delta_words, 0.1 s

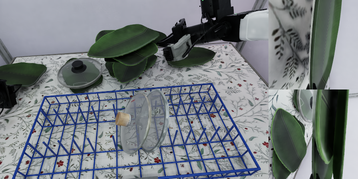R 77 305 498, -85 41 34, -34 -91 25, 2. L -465 445 451, 9 43 90, 4 -90 43, 2. Camera 486, -3 73 69, 100 3 0

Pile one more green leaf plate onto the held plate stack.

R right 0 tipaway 0 close 2 L right 25 up 29 near 11 tipnear 3 ccw 2 close 2
